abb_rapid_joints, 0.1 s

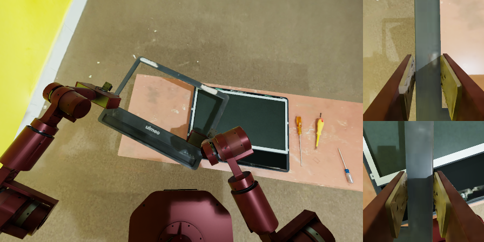R joints 148 -109 -111 -74 -24 87 52, 508 -110 127, 26 -13 -96, -45 -89 0, 20. L joints 18 88 -55 -64 -18 66 -3, 703 284 129, 37 -18 -91, -45 -89 -1, 20. Base. Head 0 74. Camera 397 -1 817, 27 -1 -96, -1 -100 1
T_ROB_R: MoveAbsJ [147.6,-109.4,-111.3,-73.6,-24.2,86.8,51.8], vmax, fine, tool0;
T_ROB_R: g_MoveTo 20.0;
T_ROB_L: MoveAbsJ [17.7,87.6,-55.2,-64.5,-17.8,66.5,-3.3], vmax, fine, tool0;
T_ROB_L: g_MoveTo 19.9;
Set_base [0.0,0.0,0.0];
Set_head [0.0,74.4];

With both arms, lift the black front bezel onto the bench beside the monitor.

T_ROB_R: MoveAbsJ [147.0,-110.2,-112.5,-71.8,-25.8,86.0,54.0], vmax, fine, tool0;
T_ROB_R: g_MoveTo 0.0;
T_ROB_L: MoveAbsJ [19.2,86.7,-55.6,-64.1,-18.7,63.9,-1.8], vmax, fine, tool0;
T_ROB_L: g_MoveTo 0.1;
Set_base [-0.2,-0.1,0.0];
